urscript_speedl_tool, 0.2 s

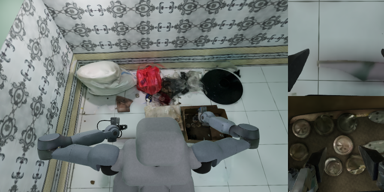R 460 1489 517, -1 96 29, 100 0 2, 51. L -225 1326 405, -1 91 42, 100 0 2, 101. Camera 1557, -1 89 45, 100 2 0

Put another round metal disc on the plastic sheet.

speedl(in_tool([-0.011, 0.000, 0.030, 0.00, 0.00, 0.00]), a=5) # right
rq_move(126) # right
speedl(in_tool([0.000, 0.000, 0.000, 0.00, 0.00, 0.00]), a=5) # left
rq_move(1) # left
